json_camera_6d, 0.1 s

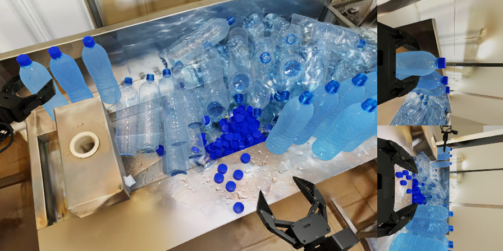R 215 135 666, -37 -74 56, 93 -32 19, 95. L -448 -150 804, 29 -71 64, 95 26 -15, 72. Camera 797, 0 -51 -86
{"right": {"position": [0.215, 0.135, 0.666], "rotation": [-0.039, -0.592, -0.805, 0.927, -0.322, 0.192], "gripper": 0.095}, "left": {"position": [-0.448, -0.150, 0.804], "rotation": [0.055, -0.652, -0.757, 0.955, 0.256, -0.150], "gripper": 0.072}}

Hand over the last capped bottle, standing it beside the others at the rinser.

{"right": {"position": [0.215, 0.135, 0.666], "rotation": [-0.040, -0.592, -0.805, 0.927, -0.322, 0.190], "gripper": 0.094}, "left": {"position": [-0.448, -0.150, 0.807], "rotation": [0.058, -0.649, -0.758, 0.954, 0.260, -0.150], "gripper": 0.031}}
